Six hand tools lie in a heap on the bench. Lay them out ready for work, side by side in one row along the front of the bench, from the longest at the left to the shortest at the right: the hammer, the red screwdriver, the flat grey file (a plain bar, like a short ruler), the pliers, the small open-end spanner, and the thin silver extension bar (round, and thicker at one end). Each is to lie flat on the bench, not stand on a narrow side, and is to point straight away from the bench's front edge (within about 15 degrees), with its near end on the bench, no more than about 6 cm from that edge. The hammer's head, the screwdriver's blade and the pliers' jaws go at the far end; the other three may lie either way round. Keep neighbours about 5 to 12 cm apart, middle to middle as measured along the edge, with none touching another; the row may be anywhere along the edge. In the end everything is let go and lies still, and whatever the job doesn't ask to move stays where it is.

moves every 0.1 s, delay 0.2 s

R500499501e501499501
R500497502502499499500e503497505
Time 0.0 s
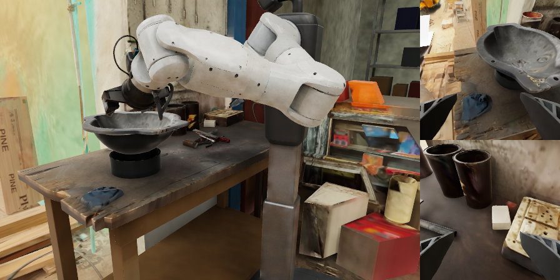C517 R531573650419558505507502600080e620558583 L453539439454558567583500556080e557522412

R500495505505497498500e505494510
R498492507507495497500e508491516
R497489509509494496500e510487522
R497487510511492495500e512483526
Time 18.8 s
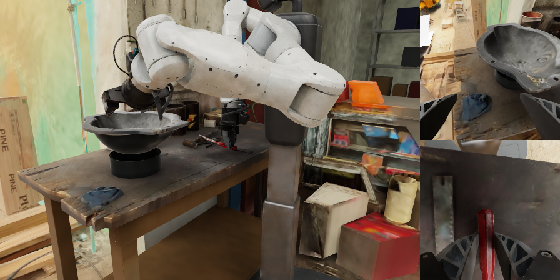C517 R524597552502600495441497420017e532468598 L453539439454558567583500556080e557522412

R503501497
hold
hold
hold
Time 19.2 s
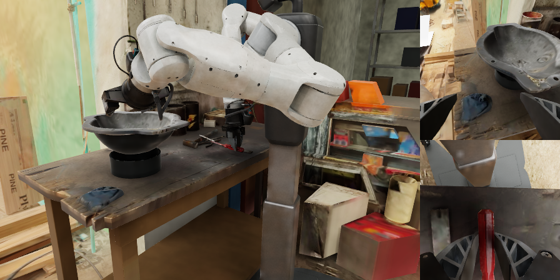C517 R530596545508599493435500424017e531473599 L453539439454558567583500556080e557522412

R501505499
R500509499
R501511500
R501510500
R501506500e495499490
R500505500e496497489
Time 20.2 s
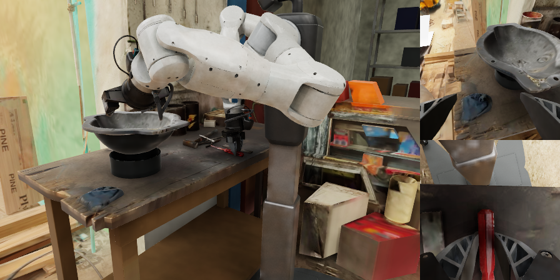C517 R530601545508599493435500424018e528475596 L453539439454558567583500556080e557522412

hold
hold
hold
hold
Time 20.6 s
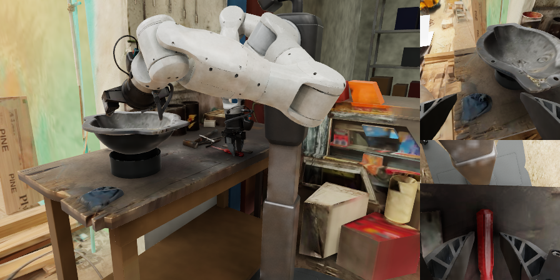C517 R530602544508599493435500424030e528474596 L453539439454558567583500556080e557522412

R500495500
R500490500
R499487500
R499487500
R498487500e505486499
R498487501e506486499
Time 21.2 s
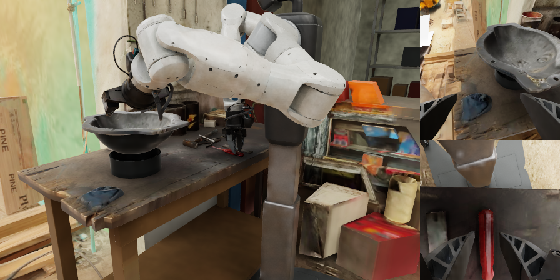C517 R530598544508599493435500424030e529472597 L453539439454558567583500556080e557522412

R498491501
R499496500
hold
hold
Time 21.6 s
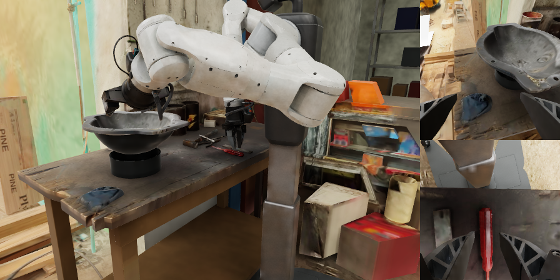C517 R530594544508599493435500424030e531468597 L453539439454558567583500556080e557522412

hold
R494499503e501499502
R481500511499501500500e505498507
R463500523498503501500e509498515
R450499539498504502500e514498521
R445496554499504502500e517497524
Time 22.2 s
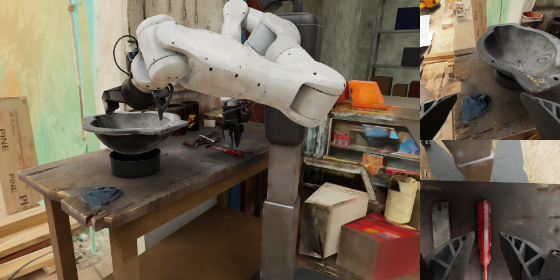C517 R526594547509599492435500424030e532468599 L453539439454558567583500556080e557522412

R448493567501504502500e519498525
R456491573502504502500e520499525
R468490572502504501500e519499522
R479491561502503500500e516499517
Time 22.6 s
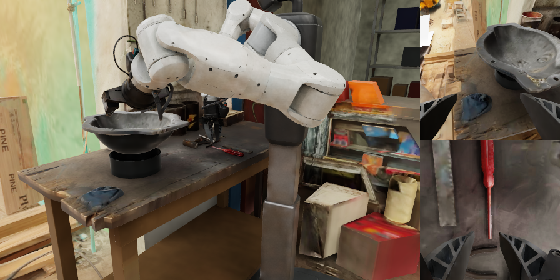C517 R506593569508599491433498426030e539467607 L453539439454558567583500556080e557522412

R488493540e510500510
R495497517e505500504
R499499505
hold
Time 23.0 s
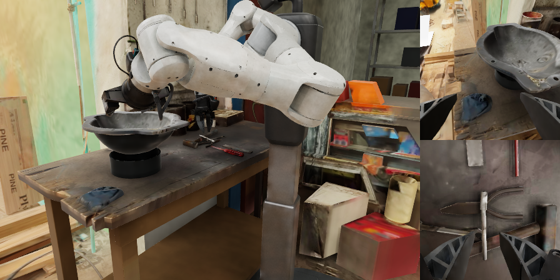C517 R499590589508599492431500428030e544467613 L453539439454558567583500556080e557522412

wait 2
R501505501500500500493
R501511500500501500493
R501515499500501499494
R502515498
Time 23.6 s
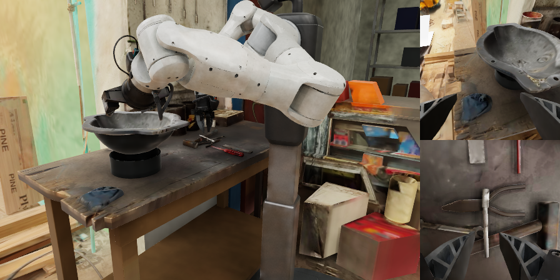C517 R499591590507599492431500428028e544468614 L453539439454558567583500556080e557522412

R502515498
R502514498
R501509499
R501506499
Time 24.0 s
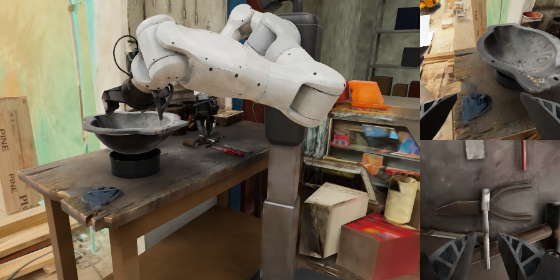C517 R499595590508599492430500428025e542471613 L453539439454558567583500556080e557522412

R500506499
R501505499500500500475
R500502500500500500475
R500501500500500500489
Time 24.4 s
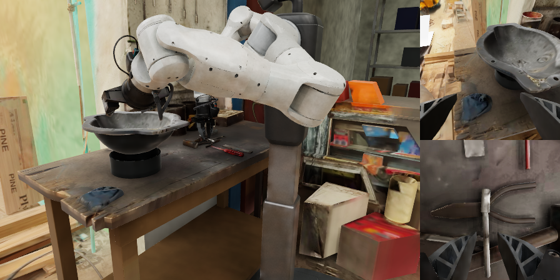C517 R499598590508599492430500428019e541473613 L453539439454558567583500556080e557522412

R500501500500500500495
R500501500500500500495
R500501500500500500495
R500496499
R500492499
R500488500
R499487500
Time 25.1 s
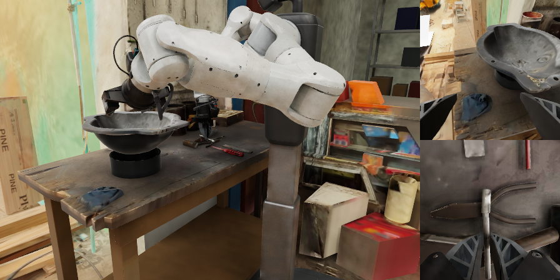C517 R499598590508599492430500428006e541472613 L453539439454558567583500556080e557522412

R499486500
R499485500
R499484500
R498484499
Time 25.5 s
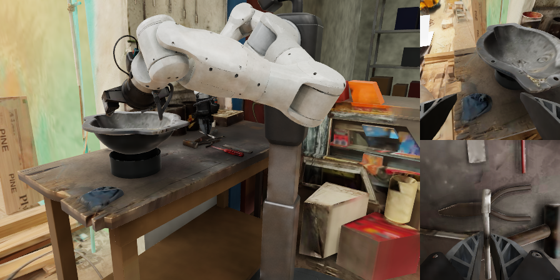C517 R500593590508599492430501428006e543469613 L453539439454558567583500556080e557522412

R499490499
R499496499
hold
hold
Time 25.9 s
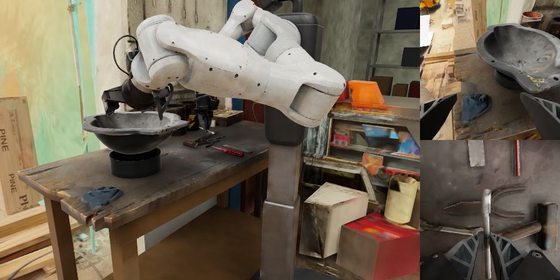C517 R499589590508599492430500428006e545466614 L453539439454558567583500556080e557522412

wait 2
R505500506e504498502
R519502523503500499495e512495508
R538505541506499498495e522492514
R557507549506499497495e532490519
R572508546504500496495e540490522
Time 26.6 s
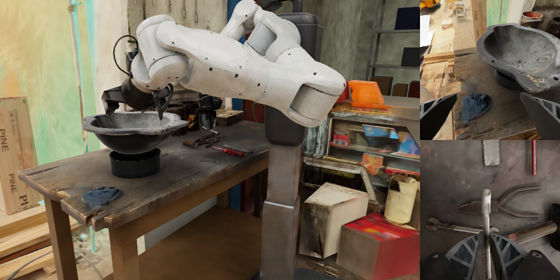C517 R505590596510599496431504427006e548465616 L453539439454558567583500556080e557522412

R581508533500500495495e547492522
R584508513496499496495e550495521
R580507491492499497495e550498518
R569506473489499499495e547502515
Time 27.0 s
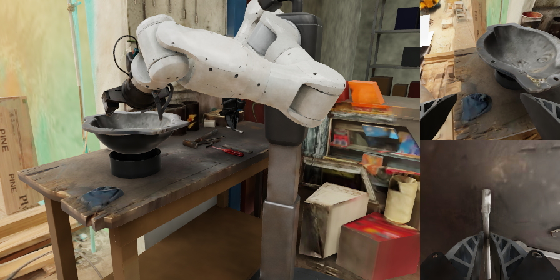C517 R537594613517599501434512426006e563462624 L453539439454558567583500556080e557522412

R552504465489499501495e541505512
R536501465490500501495e532506508
R518500475493500501495e519504505
R505500489497500501495e508502502
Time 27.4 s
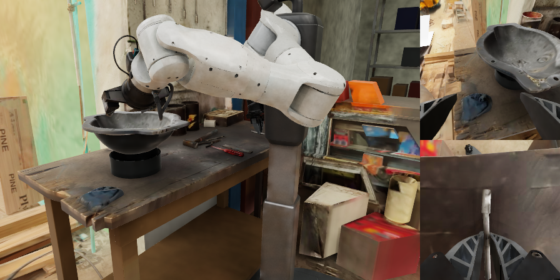C517 R564597604520597489437504423006e580463629 L453539439454558567583500556080e557522412

R500500497
hold
hold
hold
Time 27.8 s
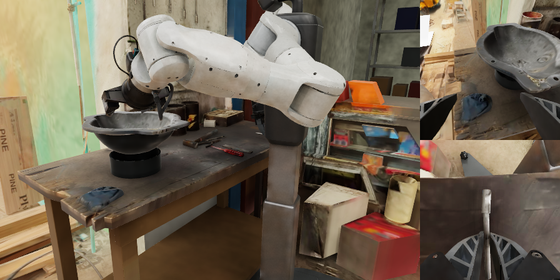C517 R567597599519597485437500422006e584464630 L453539439454558567583500556080e557522412

R500504500
R500508500
R501510500
R502510499
R502507499
R502505500
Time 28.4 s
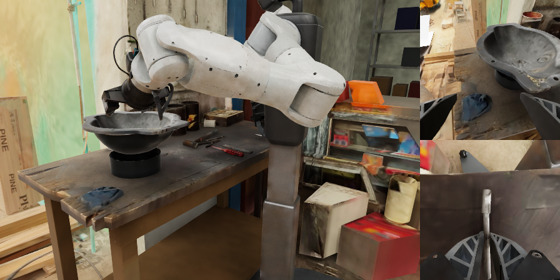C517 R567599599519597485437500422006e583466631 L453539439454558567583500556080e557522412

R501505501
R501504501500500500515
R501502500500500500515
R500501500500501500511
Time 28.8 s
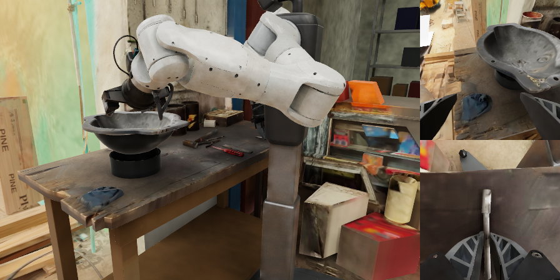C517 R567602599519597484437500422007e583468632 L453539439454558567583500556080e557522412

hold
hold
hold
R500496500
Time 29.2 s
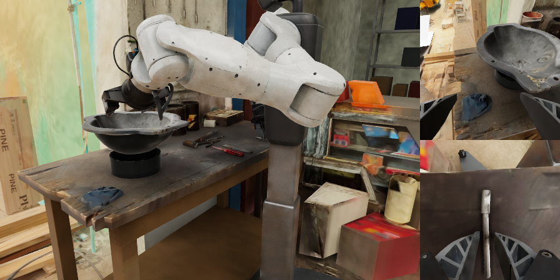C517 R567602599519597484436500423018e583468632 L453539439454558567583500556080e557522412

R500492500
R500490500
R499490501
R499490501500499500517
R499490501500499500517
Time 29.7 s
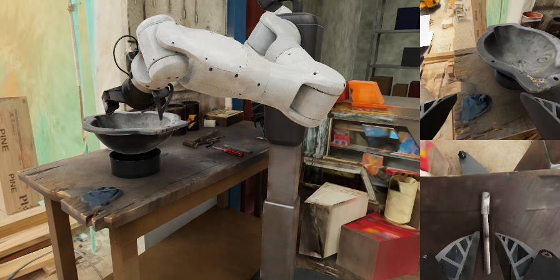C517 R567600599519597484436500423018e584466632 L453539439454558567583500556080e557522412

R499490501500499500510
R500490501
R500494501496478504500
R499497501492456508500
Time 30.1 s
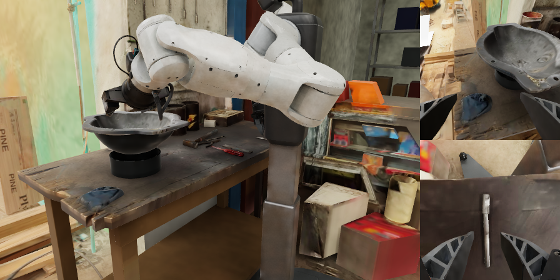C517 R567596599519597484436500423032e585463630 L453539439454558567583500556080e557522412

R500499501491450508500
R501499501491449508500
R501500501491450508500
R502500501491449507500
